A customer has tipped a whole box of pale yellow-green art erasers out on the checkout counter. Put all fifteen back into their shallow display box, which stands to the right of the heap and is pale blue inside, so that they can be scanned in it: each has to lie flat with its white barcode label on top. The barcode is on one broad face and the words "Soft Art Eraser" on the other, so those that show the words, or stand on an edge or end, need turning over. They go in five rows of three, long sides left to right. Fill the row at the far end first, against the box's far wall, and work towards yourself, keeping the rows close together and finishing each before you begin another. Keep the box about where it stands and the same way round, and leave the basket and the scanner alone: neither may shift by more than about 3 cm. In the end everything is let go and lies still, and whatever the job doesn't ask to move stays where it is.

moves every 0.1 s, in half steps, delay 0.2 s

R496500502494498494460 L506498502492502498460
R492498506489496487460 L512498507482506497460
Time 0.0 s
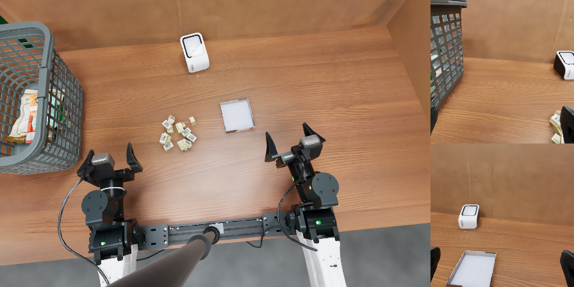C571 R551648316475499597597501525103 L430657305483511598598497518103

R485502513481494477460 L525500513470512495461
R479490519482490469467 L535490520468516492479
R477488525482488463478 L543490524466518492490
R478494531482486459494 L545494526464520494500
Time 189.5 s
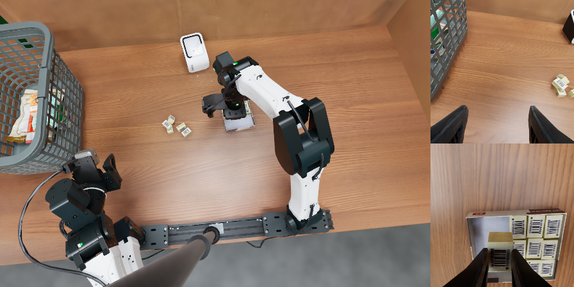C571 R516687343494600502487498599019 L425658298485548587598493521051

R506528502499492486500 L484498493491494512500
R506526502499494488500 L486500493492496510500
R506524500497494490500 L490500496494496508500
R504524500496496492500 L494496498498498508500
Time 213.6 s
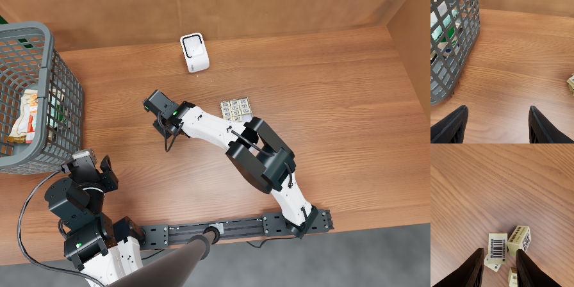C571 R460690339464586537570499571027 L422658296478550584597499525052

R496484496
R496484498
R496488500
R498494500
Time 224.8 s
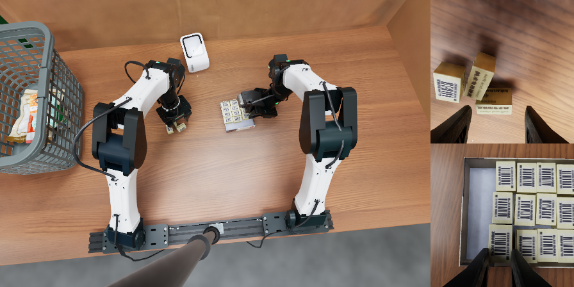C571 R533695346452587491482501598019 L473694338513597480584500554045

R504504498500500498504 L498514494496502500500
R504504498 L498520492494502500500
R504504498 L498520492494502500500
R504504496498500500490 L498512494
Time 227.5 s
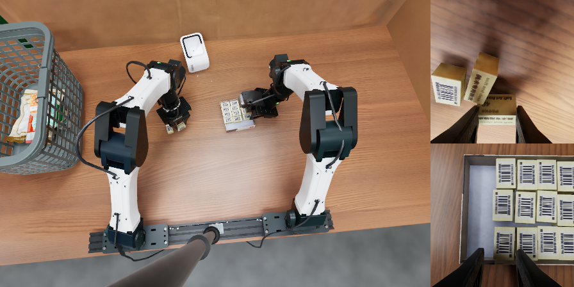C571 R534693346452587492482499598028 L473694338513597478585501553031

R465432444542480492514 L536426468490470469500
R470450452530484494508 L534442470491474474500
R476454457526486493500 L544446456487478475500
R478460459526488495500 L555446449487482475500
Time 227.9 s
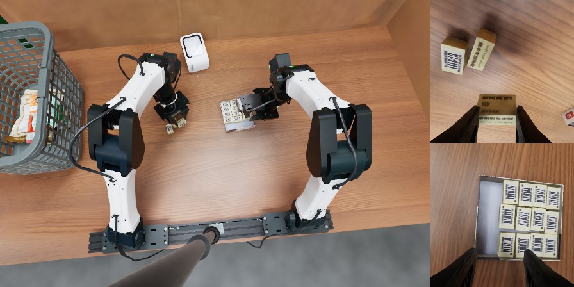C571 R531684340454589505475482595041 L476686336524594475579496561031

R473456445530484494500 L565440437483482473500
R474454461526486497500 L561442449489486477500
R476454459528486497500 L563440447485486477500
R474458455528484497500 L563438441483484475500
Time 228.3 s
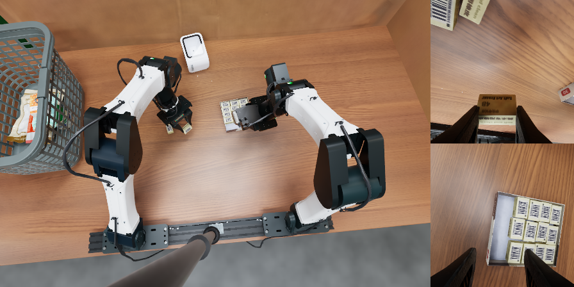C571 R528680333456589513469471590041 L482682328534589470575494566031

R471456440532482498500 L569436433479484473500
R478460461526486499500 L555442449485486479500
R478462459526486499500 L557440449483486479500
R476462455528484499500 L559440445477486477500
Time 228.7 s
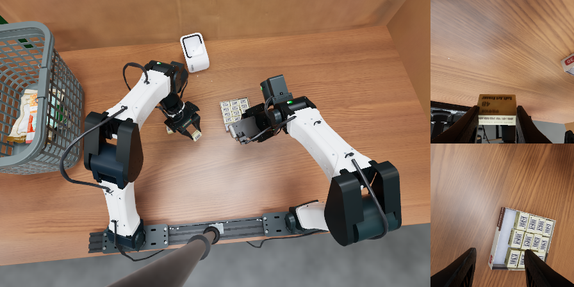C571 R525675325455587522462459583041 L491677320543582463571493570031

R473456443530480499500 L565436437473486475500
R469448440536478502500 L569432435471482473500
R467448436538476504500 L569426435467480472500
R475458447530480503500 L557430449473480475500
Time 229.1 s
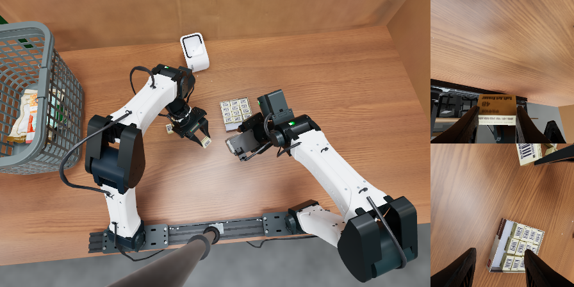C571 R521670317452583529454448572041 L499673313551574456568496573031

R476462455528482505500 L542442468477482479500
R476468459526484505500 L527454483483482483500
R478472457524484505500 L521462489485484485500
R482472465522486505500 L516468491487486487500
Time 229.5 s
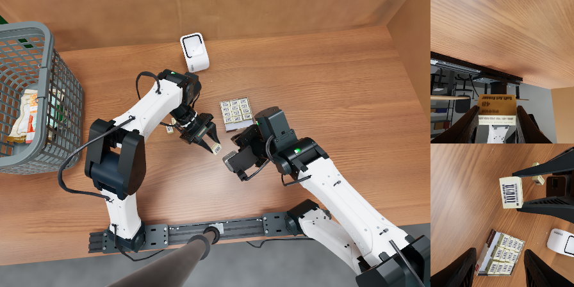C571 R517665308446577535448437558041 L505668308560564452562500578031

R489480479514492503500 L514470495493488488500
R487484485516492503500 L510472495495492490500
R483488487518492505500 L508474494496494492500
R483488483520490507500 L506474494498494494500
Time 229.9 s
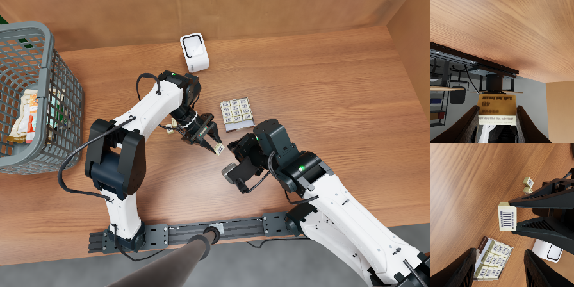C571 R514663304442572538446432549041 L506667307564560451560501580031

R485488483520492507500 L506474494498494494500
R489488487516494505500 L504476496498496496500
R492492498510496502500 L504482498
R494496506508500500500 L502490500
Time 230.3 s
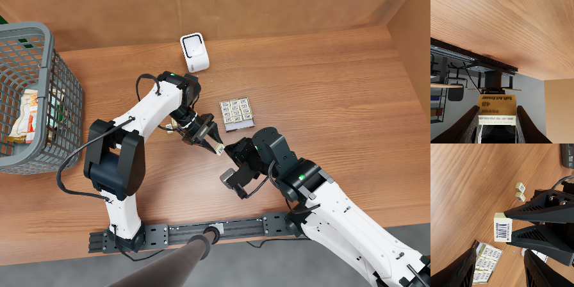C571 R512662302438567541447426540041 L507665307566558452558501581031

R494498508508500500500 L500494500
R496500504 L500496500
R496496498
R496494496
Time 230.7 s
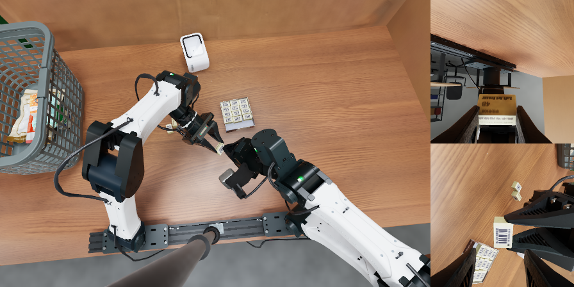C571 R511663303438566543447425539041 L507664307567557452558501582031

R496494496
R496494496
R496492498
R498492500
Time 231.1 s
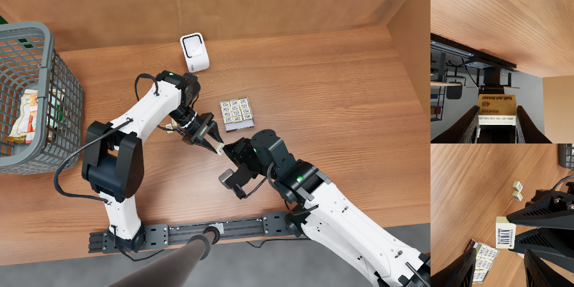C571 R511663303439566543446425538041 L507664307567557452558502582031

R498494500
R500496500
hold
hold
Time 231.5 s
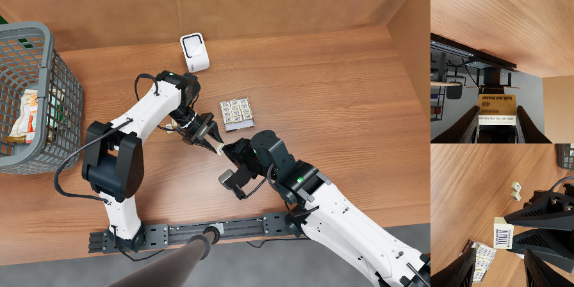C571 R511662303438565544447424537041 L507664307567557452558502582031

hold
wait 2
R494504506
R487508511
R485516511
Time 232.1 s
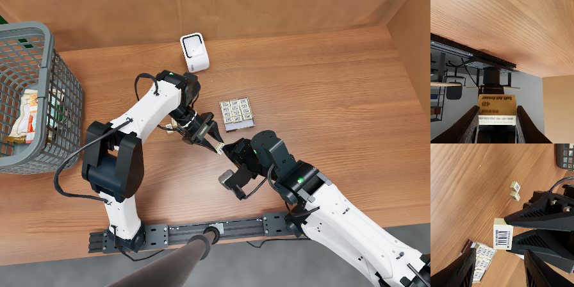C571 R510662303438564544447423536041 L507664307567557452558501582031

R486520509
R490520505
R494516504
R500512500
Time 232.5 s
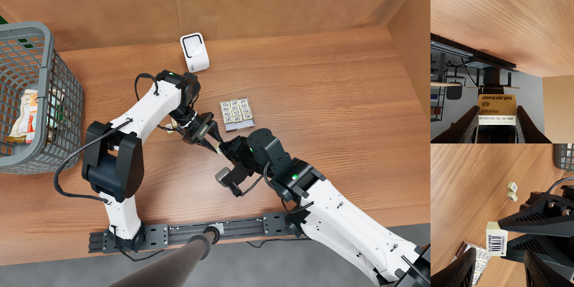C571 R508663305437564545447423535041 L507664307567557452558501582031

R500510500
R500508500
R500508498
R500506498
R500504500
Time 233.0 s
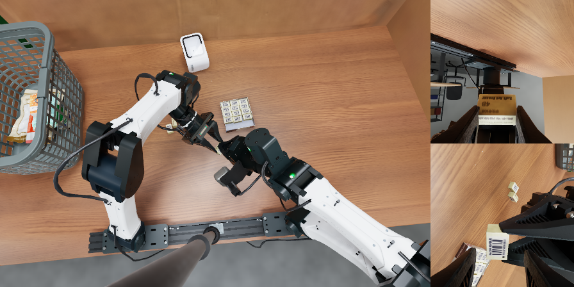C571 R508664305438564544447424536041 L507664307567557452558501582031

hold
R496506502
R494508506
R492512508
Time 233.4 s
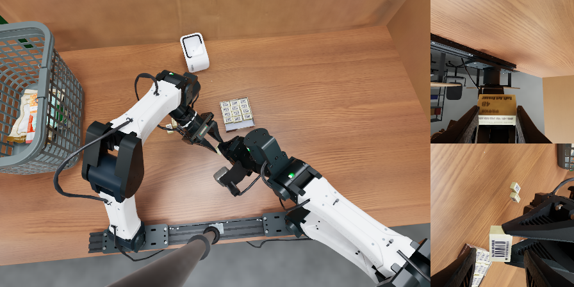C571 R508665305438565544447424537041 L507664307567557452558501582031

R492510506
R494506502
hold
hold
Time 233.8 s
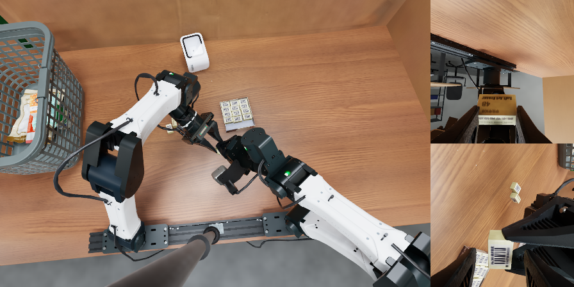C571 R506666306438565544447424537041 L507664307567557452558501582031

hold
R500500500500500500471
R500500500500500500471
R500500500500500500485
